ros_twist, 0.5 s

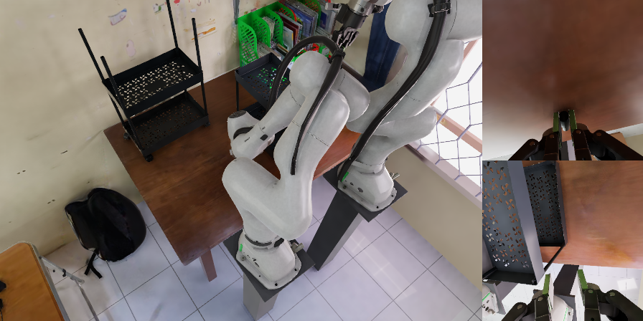R 372 -401 407, 1 34 -94, 2 -94 -34, 36. L 252 92 16, -41 12 -91, -28 -96 0, 14. Camera -285 499 1219, 46 -32 -83, -57 -82 -1

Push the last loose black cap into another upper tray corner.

right_twist: {linear: {x: 0.000, y: 0.000, z: 0.000}, angular: {x: 0.00, y: 0.00, z: 0.00}}
right_gripper: {position: 0.036}
left_twist: {linear: {x: 0.041, y: -0.013, z: 0.128}, angular: {x: -0.15, y: -0.30, z: -0.21}}
left_gripper: {position: 0.000}
